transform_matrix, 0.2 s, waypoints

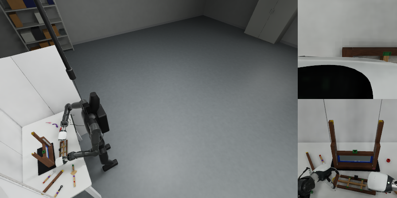R 383 -99 13, 1 0 -100, 20 98 1, 19, tips -58 133 172, -53 174 166, -41 122 106, -58 127 97, -85 124 93. L 442 129 15, -8 -49 -87, 98 -18 1, 82, tips -4 101 190, -5 204 180, 5 124 115, 24 130 113, 45 130 116. Camera -29 1224 1692, -37 -59 -72, -84 53 0
right matrix: -0.980 0.200 0.006 0.383 0.200 0.980 0.004 -0.099 -0.005 0.006 -1.000 0.013; gripper: 0.019; thumb: -0.058 0.133 0.172; index: -0.053 0.174 0.166; middle: -0.041 0.122 0.106; ring: -0.058 0.127 0.097; little: -0.085 0.124 0.093
left matrix: 0.164 0.984 -0.076 0.442 0.856 -0.180 -0.485 0.129 -0.491 0.014 -0.871 0.015; gripper: 0.082; thumb: -0.004 0.101 0.190; index: -0.005 0.204 0.180; middle: 0.005 0.124 0.115; ring: 0.024 0.130 0.113; little: 0.045 0.130 0.116

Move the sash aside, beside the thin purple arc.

right matrix: -0.980 0.200 0.000 0.383 0.200 0.980 0.012 -0.099 0.002 0.012 -1.000 0.013; gripper: 0.000
left matrix: 0.174 0.981 -0.085 0.441 0.850 -0.193 -0.490 0.125 -0.497 0.013 -0.868 0.017; gripper: 0.059; thumb: -0.004 0.100 0.190
